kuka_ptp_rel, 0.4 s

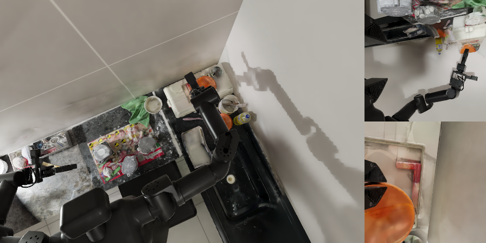R joints -33 -80 39 -86 -70 56 1, 439 -601 188, 36 -17 -92, 9 -97 21, 6. L joints -50 63 -76 -79 83 55 -81, 297 194 255, -23 -97 -3, -9 -1 100, 54. Camera 134 -370 1490, 13 -5 -99, -39 -92 0

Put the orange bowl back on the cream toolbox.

R: PTP_REL {A1 0.46, A2 0.69, A3 0.41, A4 0.78, A5 0.58, A6 -0.97, A7 0.08}
R: GRIP(0.0)
L: GRIP(55.0)
